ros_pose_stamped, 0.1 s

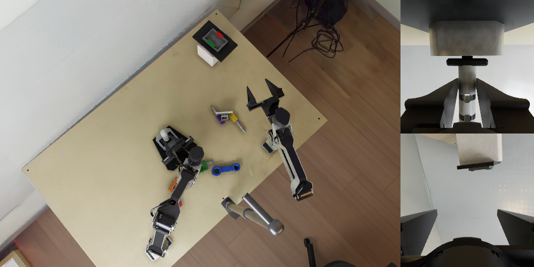R 229 -420 170, 96 -28 -1, 28 95 12, 88. L 328 15 86, 97 1 -26, -1 100 1, 26. Camera 44 72 1495, 14 -13 -98, -66 -75 0
right_pose: {position: {x: 0.2294, y: -0.4201, z: 0.1701}, orientation: {x: 0.143, y: 0.697, z: -0.056, w: 0.701}}
right_gripper: {position: 0.0878}
left_pose: {position: {x: 0.3280, y: 0.0150, z: 0.0863}, orientation: {x: -0.001, y: 0.793, z: 0.005, w: 0.609}}
left_gripper: {position: 0.0257}

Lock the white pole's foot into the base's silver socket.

right_pose: {position: {x: 0.2291, y: -0.4208, z: 0.1724}, orientation: {x: 0.143, y: 0.696, z: -0.057, w: 0.701}}
left_pose: {position: {x: 0.3292, y: 0.0150, z: 0.0783}, orientation: {x: 0.000, y: 0.795, z: 0.004, w: 0.607}}
left_gripper: {position: 0.0105}
